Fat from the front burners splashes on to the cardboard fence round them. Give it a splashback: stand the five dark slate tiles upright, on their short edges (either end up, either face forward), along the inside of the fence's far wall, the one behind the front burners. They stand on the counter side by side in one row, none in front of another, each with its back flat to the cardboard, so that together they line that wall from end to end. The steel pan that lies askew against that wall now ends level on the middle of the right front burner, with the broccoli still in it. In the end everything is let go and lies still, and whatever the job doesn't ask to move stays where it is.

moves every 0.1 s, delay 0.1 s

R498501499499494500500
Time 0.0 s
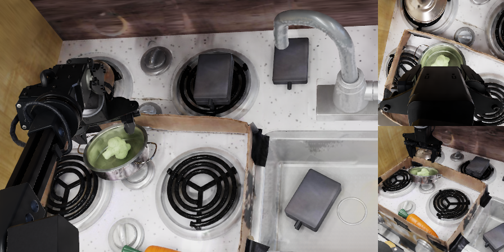C560 R433654330480597515404484479053

R495502498496488500500
R495502498495485500500
R496504496493484500500
R497504496494483499500
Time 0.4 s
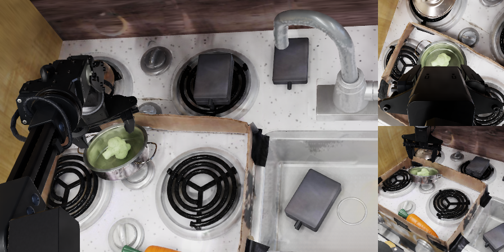C560 R433655329480598509408484465053

R499504497494482499500
R498504496493482499469
R497503496493483499469
R496503496494483499482
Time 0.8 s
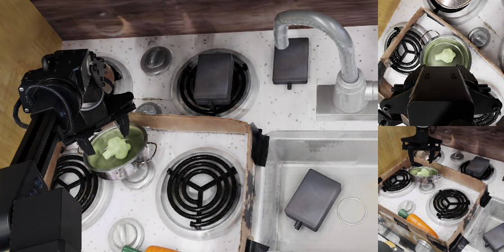C560 R433656327481598495420482442025

R496503496494483499500
R496504496493482499500
R496503496494482500500
R497504496494483500500
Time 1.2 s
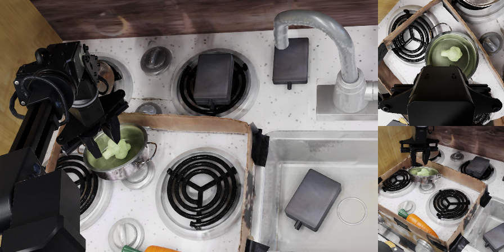C560 R432657325485598484437478426023

R497504496493483499500
R496503496493482499500
R496503496493482499500
R497504496493482499500
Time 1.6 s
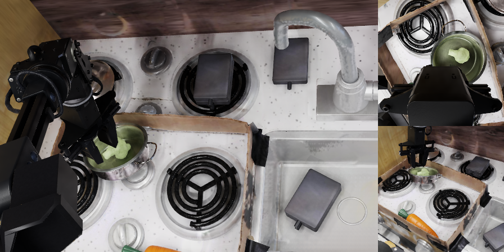C560 R432658324491596474454473416023

R497504495493482500500
R496504495494484500500
R497504496495486499500
R498505496496491499500
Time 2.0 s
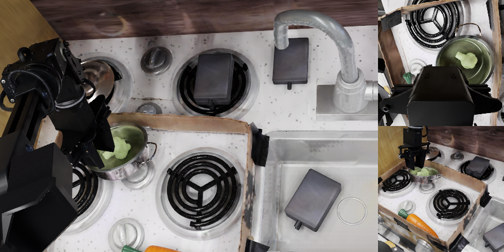C560 R432659322499594467474468409023

R499506496497497500500
R500506496
R501505497
R501502498
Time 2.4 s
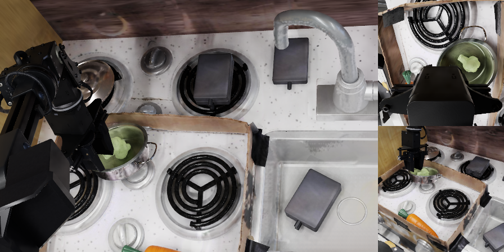C560 R432660322501594465478466408023

R500502498
R500501498
R500501498
R500501498
R500502499
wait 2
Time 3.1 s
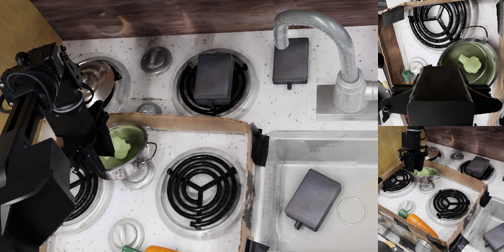C560 R432661322501593464479465409023

hold
hold
R498504497
R497507495499500501500
R497507495
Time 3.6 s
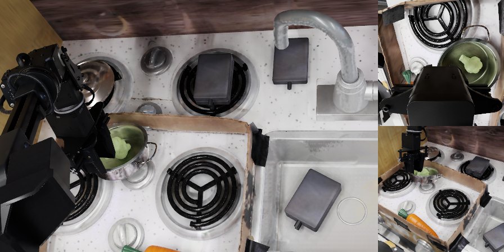C560 R432661321502593463479464409023

R498507497
R498507497
R499507497
R498506498
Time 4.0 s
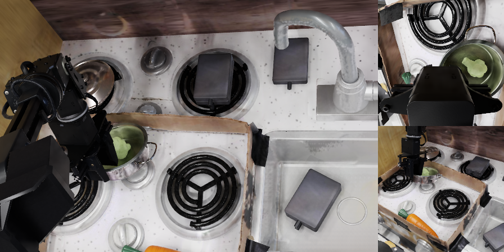C560 R432664319502593463479464409023

R498505497
R498504498
R498503499
R499502499
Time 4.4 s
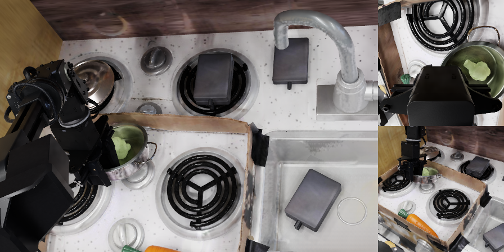C560 R432666319502593463480464409023

R499502500
R498501500500500500477
R499500500500500500477
R498500500500500501491
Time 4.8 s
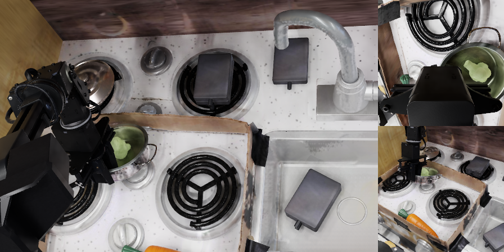C560 R432666319502593462480464409010

R498500500500500500491
R499500500500500500491
hold
hold
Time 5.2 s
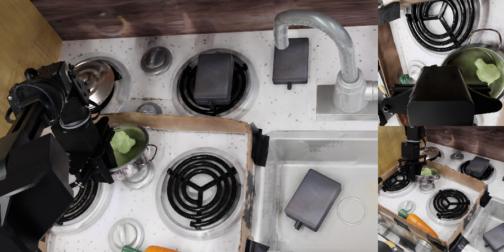C560 R432666319502593462480464409010

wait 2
R500492497
R501484495501500499491
R503483493507499498491
R504481491513497498491
R515488487514500499491
R525495485513503500491
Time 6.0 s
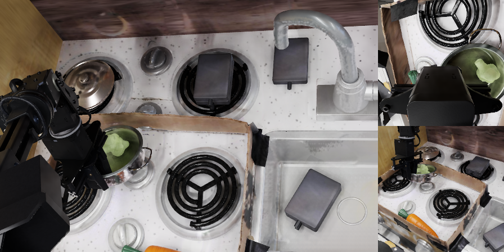C560 R432661314503596473482474405010

R532499485511508500491
R534501487511511500491
R533500492512513499491
R530499496513514499491
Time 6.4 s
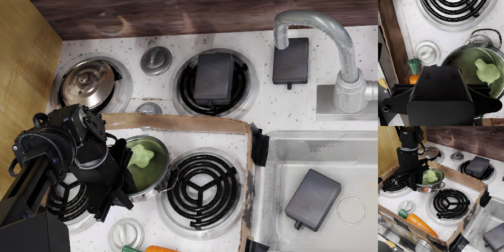C560 R442663308501599485473485405010

R526500496510511499491
R523502495505509499491
R518503495503506499491
R515502497504504499491
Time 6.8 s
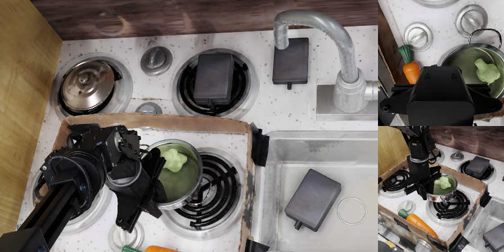C560 R451665306499600494459494409010

R511501499503503499491
R510499500503503499491
R510498500504502499491
R511498500504502499491
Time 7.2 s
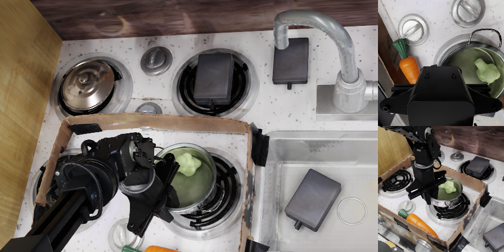C560 R454665305499600497455497411010

R510497500504503499491
R507500501503501499491
R505503502
R504502502
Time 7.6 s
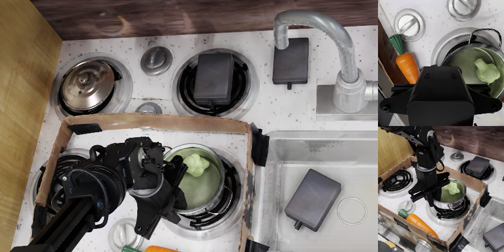C560 R455666305499600500454499411010

R504500501
R504500500
R503499500
R503499501
R503499501
R503499501
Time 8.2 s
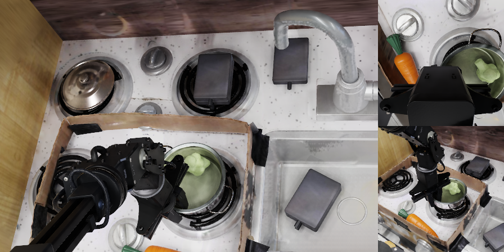C560 R456666305500600500454500411010

R502500501
hold
hold
hold
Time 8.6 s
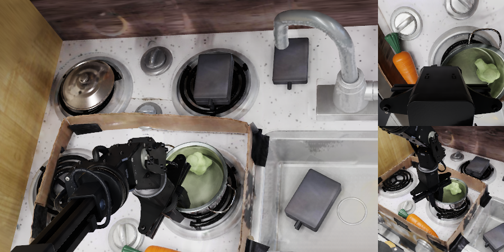C560 R456666305500600501454501411010

R498503500
R497505500501500499491
R496506500
R497506499501500499491
R498507499
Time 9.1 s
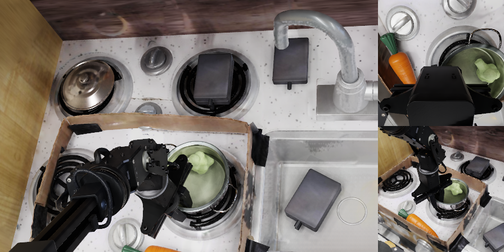C560 R456668306502600503454504412010

R498507499
R498507499
R498504499
R498502499
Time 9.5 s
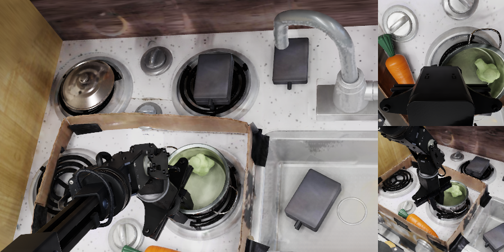C560 R456670306502600504454504411010

hold
hold
hold
hold
hold
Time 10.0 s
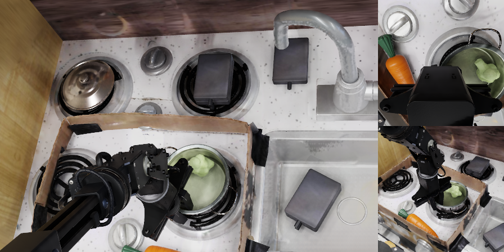C560 R456670306502600503454504411010

hold
hold
R500500500500500500514
R500500500500500500513
R500500499500500500511
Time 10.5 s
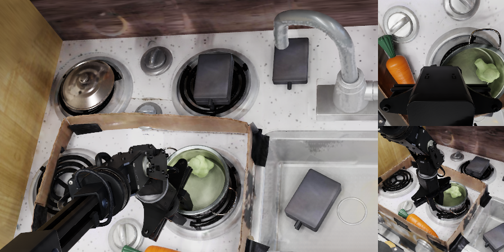C560 R456670306502600503454504411016

hold
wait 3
R502492502500501500500
R505483505501502500500
R504482507503505501500
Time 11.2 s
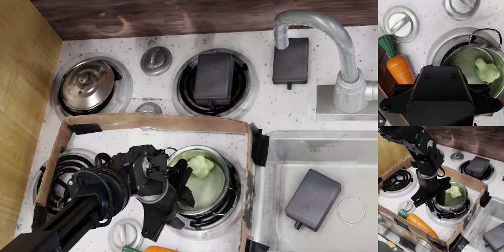C560 R456669305502600503454503411022

R502483508505507502500
R502486513508512503500
R502487518512515503500
R502489519513516503500
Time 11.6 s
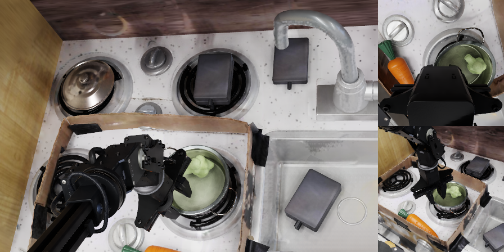C560 R456664308501600509445508417022

R502489520513516504500
R503492519512516504500
R504494520512517504500
R504496520512516504531
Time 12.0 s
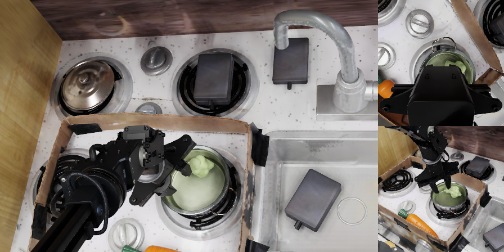C560 R456662315500597526427518434022

R505496520511515503531
R506497520511515504519
R506499520511515504500
R508499520511516505500
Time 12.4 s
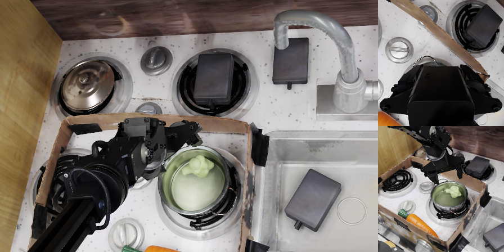C560 R456661324502591542413522456052

R508499520511514505500
R509499520511514506500
R510499521512514506500
R511500522512515507500
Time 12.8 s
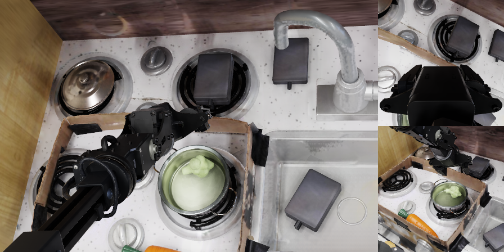C560 R458660332505583556404520479052

R511501522511514507500
R511502521510513508500
R510503518508512508500
R509504515506509506500
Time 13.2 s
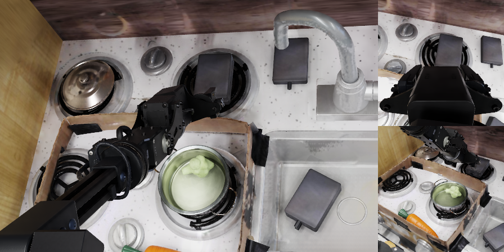C560 R461661342508574567400508503052

R508504512505506503500
R507504509503505503500
R506504507502504503500
R507503507502503501500
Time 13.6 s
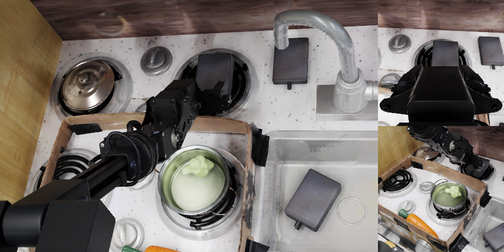C560 R463663345509571570400503509052

R507503507502503501500
R505504506502503501500
R504505505
R504502503
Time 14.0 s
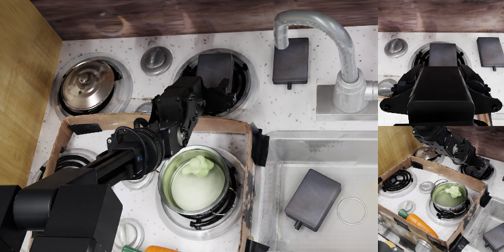C560 R464665347509570571401501512052

R503499502
R503498502
R503498502
R503498502
R503498502
R503499502
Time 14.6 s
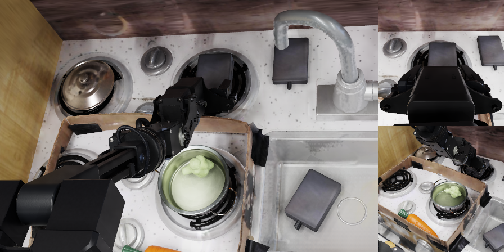C560 R464665348510570571401501513052

hold
hold
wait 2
R501504501
R501505503
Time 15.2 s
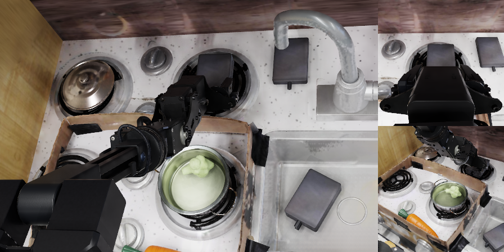C560 R464665348510569572401501513052

R502507503
R501507503
R501507503
R500506502
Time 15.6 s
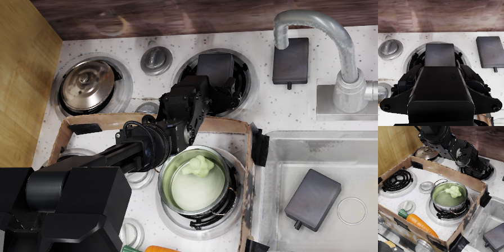C560 R465668349510569572401501513052

R500505501
R500502501
R500502500
R500501500499500500494
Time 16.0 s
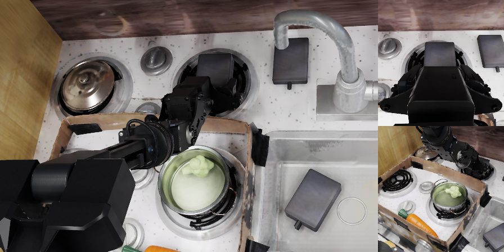C560 R465669350510569571401501513052

R500501500499500500494
R500501500500500500489
R500501499500500500489
R500501499499500500494
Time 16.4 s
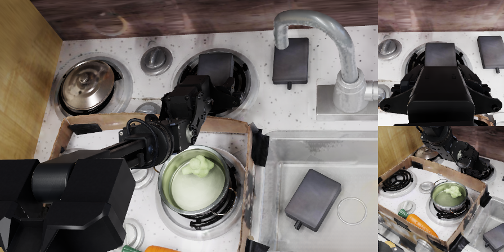C560 R465669350510569572401501513048

R500501500499500501494
R500501499499500500494
R500500500500500500504
hold
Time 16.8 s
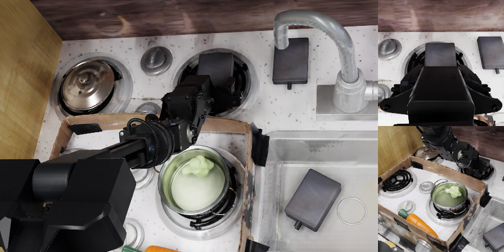C560 R465669350510569572401502513048

hold
hold
R500496497499502502500
R500491495499504503500
R502489494500509508500
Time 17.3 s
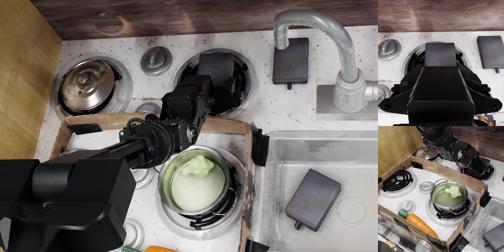C560 R465669350510570571401501514048

R503486495503513511500
R503487494504514512500
R502488493504515513500
R501489494504514513500
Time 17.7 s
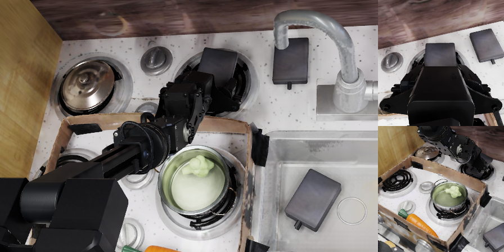C560 R465663349512569572407482533048

R500488494504514513500
R500489493504514514500
R500489493504514514500
R496490494504511513500
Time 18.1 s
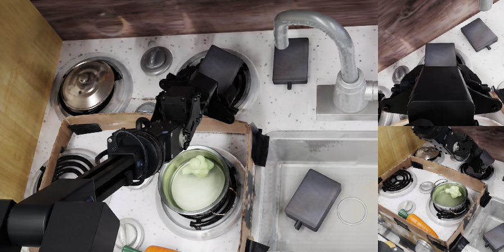C560 R465660347513568573421463548048

R491490495504511514500
R492492495503510513500
R495491496504512514500
R497492496504512513500
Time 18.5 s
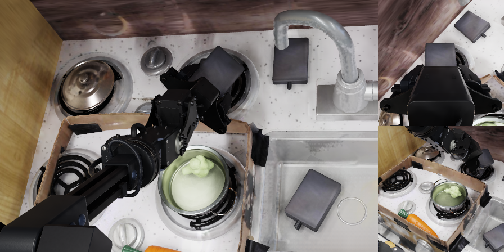C560 R465657346513567573439447559048

R497494496504512514500
R497494498504512514500
R498493500504511513500
R502493501505513514500
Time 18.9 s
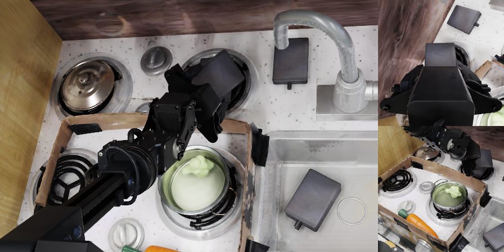C560 R464654345513566574466432565048

R505494500504514513500
R505493502505513513500
R503491505506513514500
R502493502504512513500
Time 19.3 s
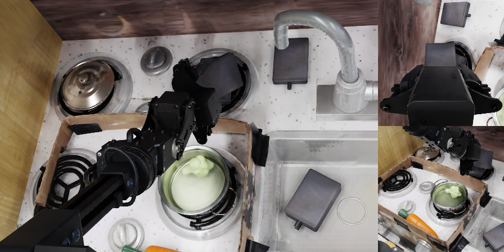C560 R464653345512565575490426566048

R502495501503513515500
R501494501504513515500
R502493501504512514500
R501494498503513514500
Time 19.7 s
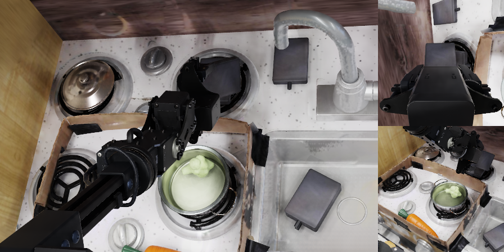C560 R465652346512565575523424561048

R501496496502513514500
R499495496503513515500
R499494495503512514500
R495493495503511514500
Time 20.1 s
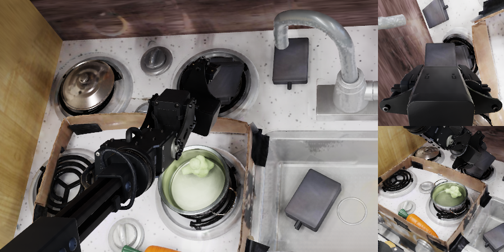C560 R466649346513564576547429552048

R491493495502510515500
R492494493502510515500
R495492493503511515500
R495493491502511515500
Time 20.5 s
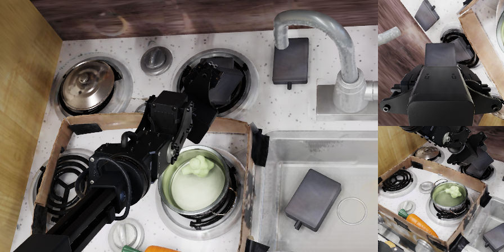C560 R466647344513564575567439541048

R495495490502511515500
R495496490502512515500
R495496489501512515500
R496498489501512515500
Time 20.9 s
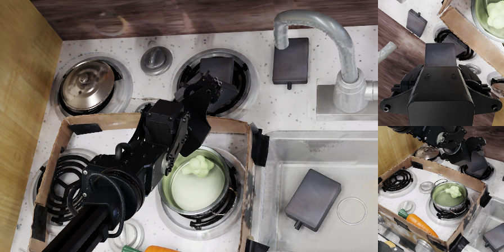C560 R466646340512565575585455526048

R496499489501512515500
R500501490501513514500
R504502490501514513500
R506507491501515513500
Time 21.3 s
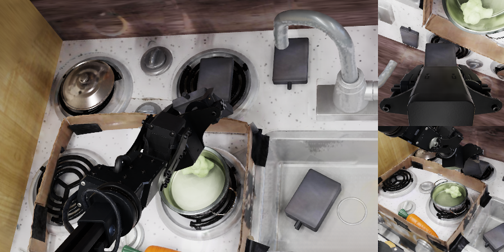C560 R466647336512567573597476507048

R505510493500515513500
R506515495499514512500
R508515498500513510500
R507513498499508506500
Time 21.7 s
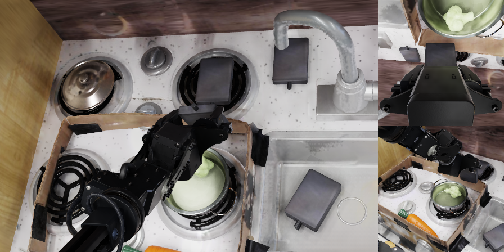C560 R468652334513570570599494487048

R506510500499505504500
R506507503501505503500
R506506504501504502500
R505505504500503501500
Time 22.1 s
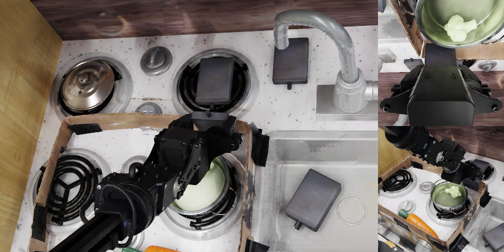C560 R470656334514572568598499481048

R504505503500503501500
R503503504502503501500
R503503503
R502501502
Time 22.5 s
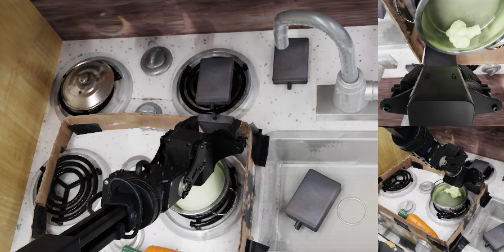C560 R471658334515573567598500478048

R502500502
R501498502
R501498502
R501498502
R501498502
